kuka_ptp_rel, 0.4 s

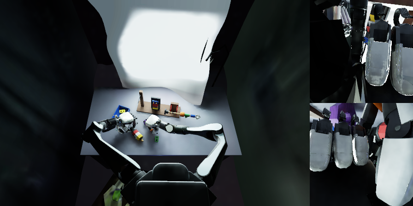R joints -32 -92 67 -129 -17 61, 365 102 13, -46 45 -77, -69 -73 -1, 14, tips 43 96 71, 45 55 77, 22 79 11, 36 77 -2, 48 76 -19. L joints 69 -60 86 31 -64 19, 363 250 25, -40 -49 -77, 75 -66 3, 24, tips 20 -98 80, 21 -47 81, 16 -73 18, 32 -72 8, 49 -71 -4. Camera -127 50 1248, 51 3 -86, 6 -100 0

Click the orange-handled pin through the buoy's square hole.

R: PTP_REL {A1 0.86, A2 1.53, A3 -1.17, A4 1.79, A5 0.51, A6 -1.47}
R: GRIP(0.0)
L: GRIP(10.1)
